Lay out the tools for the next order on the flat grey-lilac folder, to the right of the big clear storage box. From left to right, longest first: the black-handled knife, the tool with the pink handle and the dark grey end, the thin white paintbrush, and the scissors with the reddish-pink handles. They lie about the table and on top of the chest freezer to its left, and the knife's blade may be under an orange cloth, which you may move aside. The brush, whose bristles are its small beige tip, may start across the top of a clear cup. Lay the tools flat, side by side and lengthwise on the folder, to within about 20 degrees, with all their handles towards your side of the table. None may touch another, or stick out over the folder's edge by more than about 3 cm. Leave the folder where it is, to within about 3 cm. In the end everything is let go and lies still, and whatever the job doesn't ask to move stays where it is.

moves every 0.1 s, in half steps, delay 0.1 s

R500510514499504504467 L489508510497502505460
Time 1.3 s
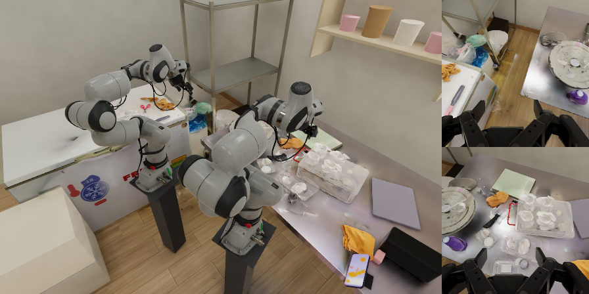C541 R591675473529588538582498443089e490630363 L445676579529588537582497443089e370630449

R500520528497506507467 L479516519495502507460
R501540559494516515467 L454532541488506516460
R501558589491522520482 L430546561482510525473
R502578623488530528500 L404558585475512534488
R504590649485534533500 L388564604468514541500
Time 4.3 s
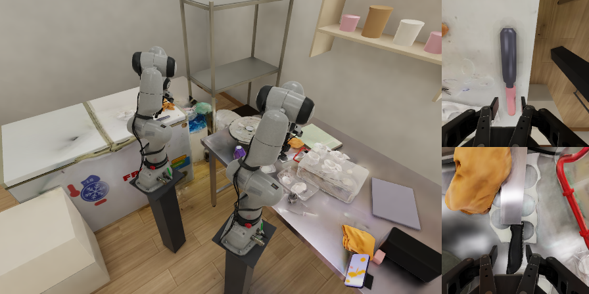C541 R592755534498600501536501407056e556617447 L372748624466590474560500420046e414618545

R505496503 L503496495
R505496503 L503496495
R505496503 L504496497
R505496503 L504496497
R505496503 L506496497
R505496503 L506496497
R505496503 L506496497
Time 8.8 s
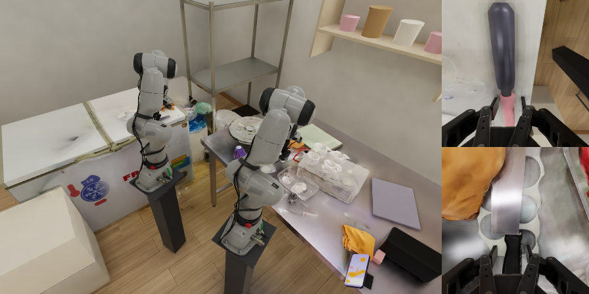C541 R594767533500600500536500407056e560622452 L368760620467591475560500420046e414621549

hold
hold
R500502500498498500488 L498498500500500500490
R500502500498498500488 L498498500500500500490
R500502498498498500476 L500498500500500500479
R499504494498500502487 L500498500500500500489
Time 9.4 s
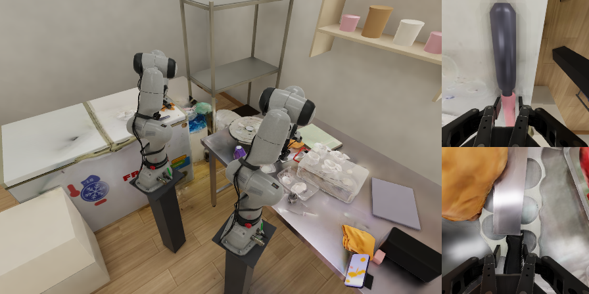C541 R595767534501600501537500407039e560622452 L367760620467591475560500420030e414621549

R499504494498500502460 L500498500500500500464
R497506492498500502466 L500498500500500500474
R497506492498500502466 L500498500500500500474
R497506492498500502466 L500498500500500500475
R497490490495500509490 L500486500
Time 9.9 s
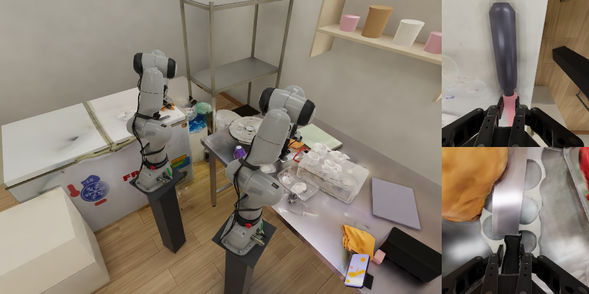C541 R595766534501600501537500407034e560622452 L367760620467591475560500420025e414621549

R494474489492500517490 L500472500
R481448481488500528490 L500450498
R466422477486500539490 L499428494
R450406475488502540490 L500420490
R435396473490502538490 L500418486
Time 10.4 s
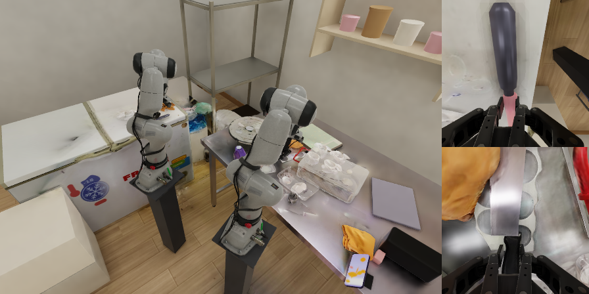C541 R592762530488599492537497407034e561621450 L367755622467591475561500421025e413620548

R427392469491502536490 L502436484
R420392466493502533490 L499456482
R427400471495500531490 L497472482
R438410475496500527490 L497480480
R455430484499502518490 L497482480
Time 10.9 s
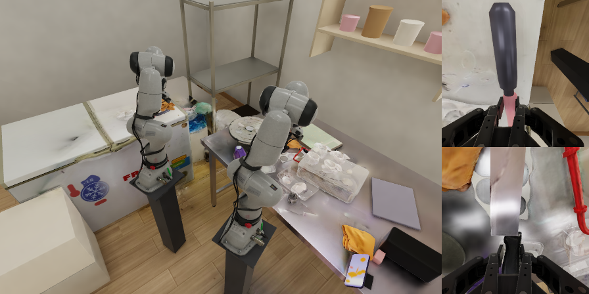C541 R581750524471594485538497407034e559618446 L368749623469592475561499421025e412617544

R471448492502502514490 L497482480
R478458499503502510490 L497482480
R480462501503502510490 L497482480
R480462501503502510490 L497484482
R482462501503502510490 L500486486
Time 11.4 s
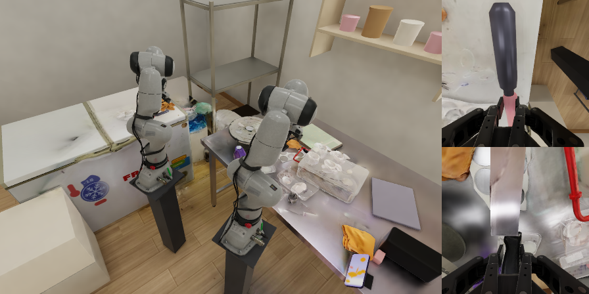C541 R580748523469594484538496407034e558617445 L367748622467591474560499420025e412617544

R482462501505502509490 L502492488
R482462503505502509490 L500496490
R482462503505502509490 L500498490
R482462503505502509490 L501498492
R482462503505502507490 L501498492
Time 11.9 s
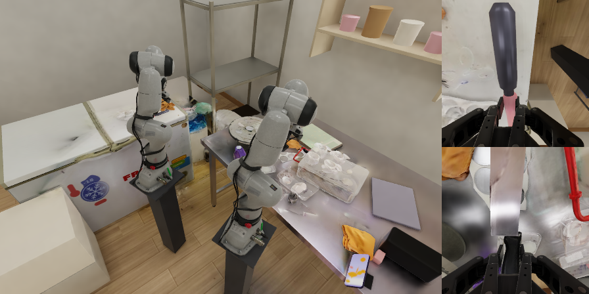C541 R580748523469594484538497407034e558617445 L367747621467591474560499420025e412616543

R482464503503502508490 L501498494
R482464503503502508490 L501498494
R482464503503502508490 L501498494
R482464501503502508490 L501498494
R482464501503502508490 L501498494
R486464502505502507490 L501498494
R488468502505502505490 L501498496
R490470500503502506490
R490472500503502506490
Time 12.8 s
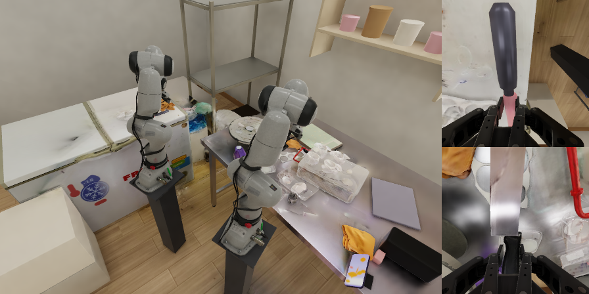C541 R579747523467593485537498407034e558616444 L368747620467591474560499420025e412616542

R490472500503500506490
R490472500503500506490
R490472500503500506490
R490472500
R490472501
R490456501506500499490 L506486499502496500490
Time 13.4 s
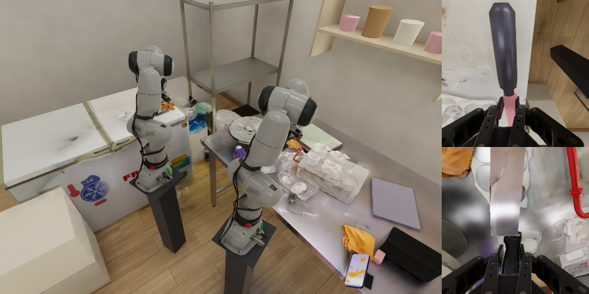C541 R579747523467593484537498407034e557616443 L368747620467591474560500420025e411615541

R494440503509496493490 L514472496502494500490
R496406501513492482490 L528438486504486497490
R497378496518486471490 L543406475506480497490
R519352479522480460490 L559372465507474495490
R541336462525474452490 L570348457509470495490
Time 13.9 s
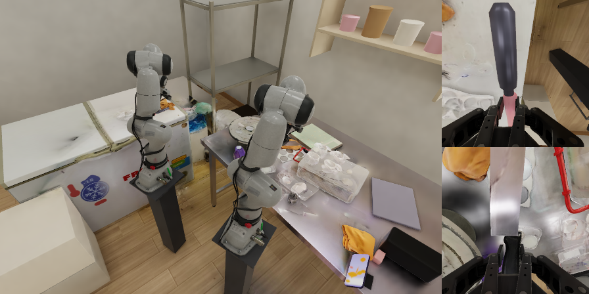C541 R579733526475596490542502409034e549611437 L372737618469591474568502426025e410612534

R583364431522472456490 L585342447511466492490
R616400408517470463490 L592344442511464492490
R645448389508474474490 L607360433509462493490
R663484387504476485490 L619376430509460493490
R668504392503478491490 L636400425507460493490
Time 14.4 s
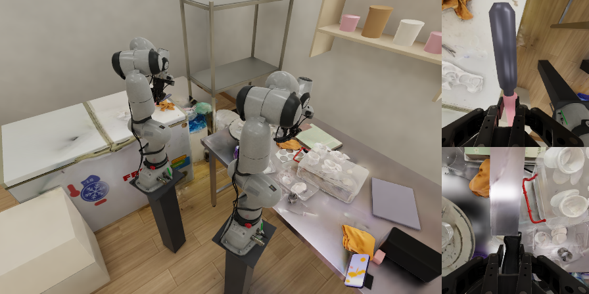C541 R598713512495600499558502418034e536604422 L389709609477594474583505445025e402605514

R665510400501478494490 L650420421507458491490
R662510407501476494490 L663444415506458489490
R661508413499476494490 L669460412504460487490
R664506419499476494490 L670478408502462488490
R668504422499476494490 L670488406502462488490
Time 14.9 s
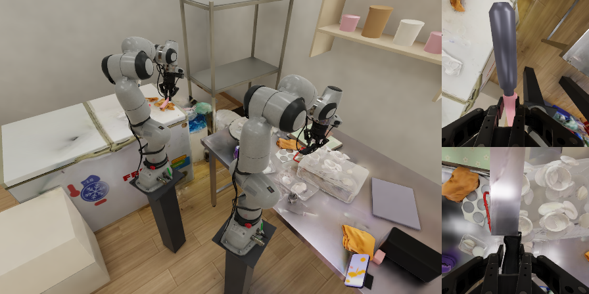C541 R626714491496600500568503427034e542605421 L416698595486596475595505469025e397603500

R672504422499476494490 L670494406500462490490
R674506419499476496490 L670496406500462490490
R674506417497476496490 L670496410500462488490
R675506415497478496490 L671496414500462488490
R673506413495478497490 L671496416500462488490
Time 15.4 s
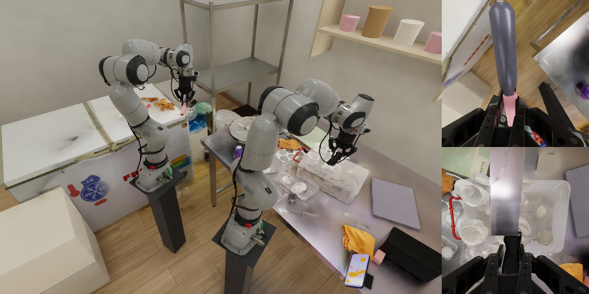C541 R655715474498600502578503437034e555608422 L446698577495596473600504493025e396604493

R671506414496476499490 L671494416500462488490
R671508412494476499490 L671494416498462488490
R673508413496476499490 L671494416498462488490
R671526414496478499490 L671494416496462488490
R667542416496478501490 L671494416494462489490
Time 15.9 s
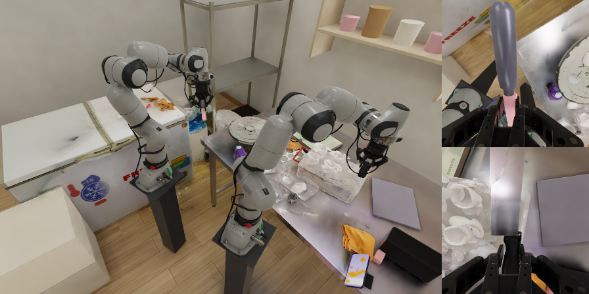C541 R683716456500600502586501449034e572617423 L476699561504597474599501517025e397604491

R651580429496480501490 L674496417492462489490
R638612439498482500490 L676498419492462489490
R605646460498486500490 L680502420490462489490
R584666477500490500490 L684504422486462490490
R556662496500494498490 L689504423484462490490
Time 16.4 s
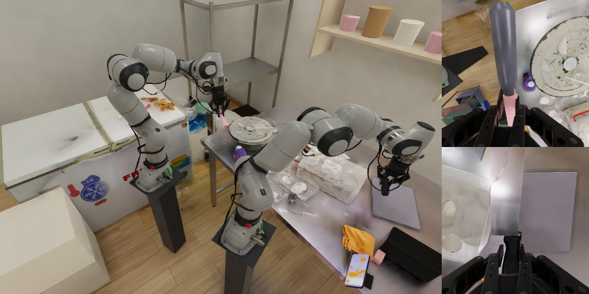C541 R703736442499600500591501457034e590632423 L503698544514596477591496540025e401603491

R537648507 L693502424483464492490
R526610512 L697500424481464493490
R520578513 L701498421480464491490
R518538513 L703500421478464491490
R518512513 L702500419476464491490
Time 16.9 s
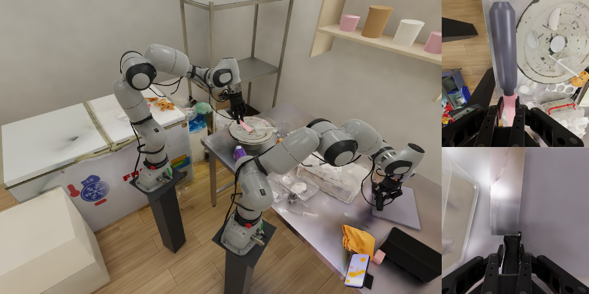C541 R706759441498600499591501458034e598643424 L535699527524595479578495563025e413604496

R518498511 L691500423476468491490
R516494512 L677500429476470491490
R514496510 L648500447479478493490
R512500510 L620500462481482495490
R510500511 L584500483485490496490
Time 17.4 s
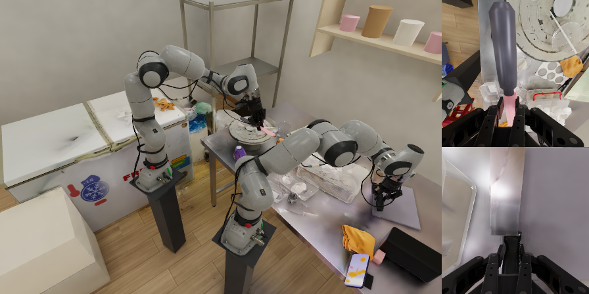C541 R707759442499600499591500458034e599644424 L556699515530592476567497574025e424605502

R510500511 L560500495490494498490
R510500511 L545498501491496497490
R510500511 L537498503493498497490
R510500511 L535498503493498497490
R509502509 L535498503494498499490
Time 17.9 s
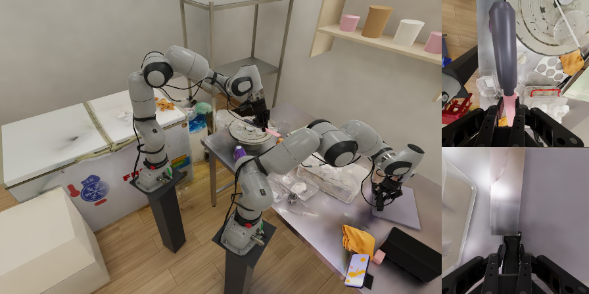C541 R707758442499600499591500459034e599644424 L560699515531592475565498576025e427606504

R507502507 L535498501494498499490
R507504505 L535500501494500499490
R505506503 L533500501494500499490
R504506501 L533500501494500499490
R502504502 L533500501494500499490
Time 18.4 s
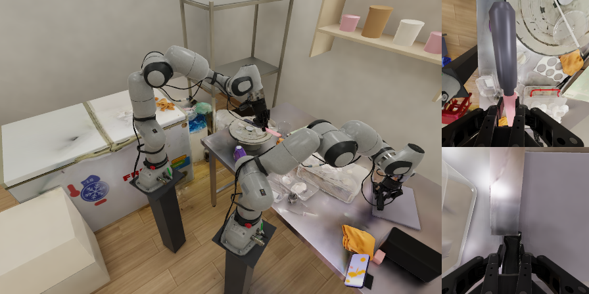C541 R708758443500600500591500459034e599645424 L560699515531592475565498576025e427606504

R502504502 L533500501494500499490
R502502502 L533500501494500499490
L531502501
L524502500
L516502500
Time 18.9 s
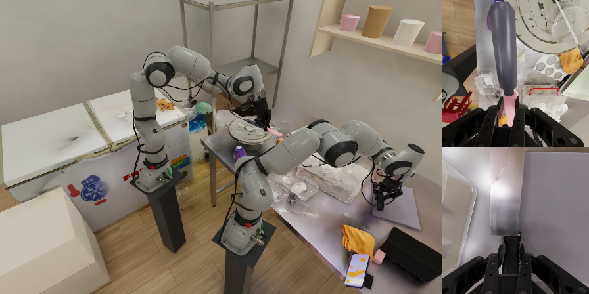C541 R708759443500600500591500459034e599645424 L563699515532591474565499576025e429607505

L506498499
L498496500
L492494499
L490492500
L488494500
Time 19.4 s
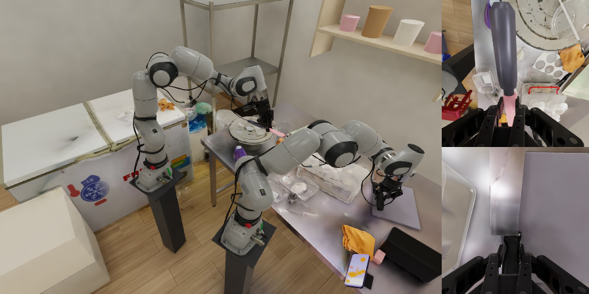C541 R708759443500600500591500459034e599645425 L565700515532591472565500576025e432608507

L488494500
L488494500
L488494500
L488494500
R505510491 L488494500
R508520485 L488494500
R513528480 L490494500
R515534476500500502490 L490494500
R513530480 L492494499
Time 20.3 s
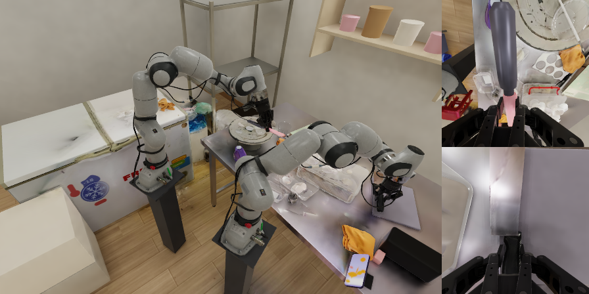C541 R709762441500600499591500459034e600647425 L565700515532591472565501576025e432608507

R510524486 L492494499
R507514491502502500515 L492494499
R503510493502502502515 L492494499
R501510494502502502515 L492494499
R501510494502500502511 L492496499
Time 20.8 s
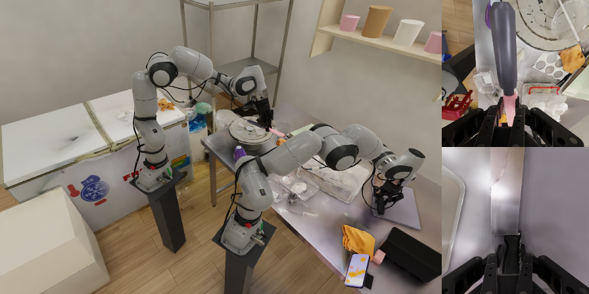C541 R710764441500600500591500459049e601649424 L565699515532591472565501576025e431608507

R499492492 L494498499
R499474492 L494502499
R497434492 L494504499
R493398491 L494506499
R481356493 L494506499
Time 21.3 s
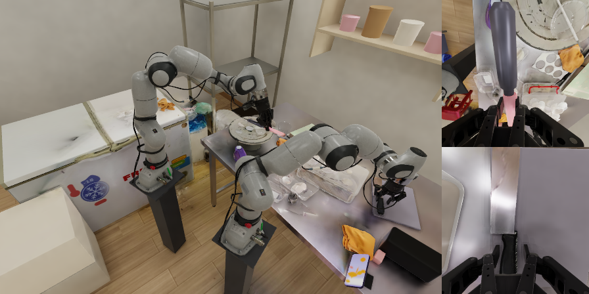C541 R712759441501600500591499459048e600647424 L565698515532591472565500576025e431607507

R469326495501498506500 L494506499
R448316502501492506512 L494506499
R429318509501488508512 L496504499
R401338525503480510512
R376358537503474510500
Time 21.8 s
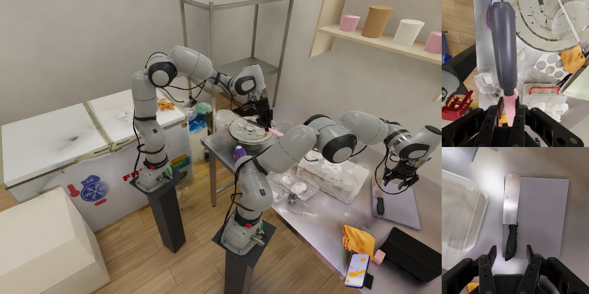C541 R709725443500600502593500464060e591634423 L564699515531591472565501576025e431607506

R348390549506468511500
R326410554506462511500
R310434557506458511500
R300448558506456511500
R296458557508456511500
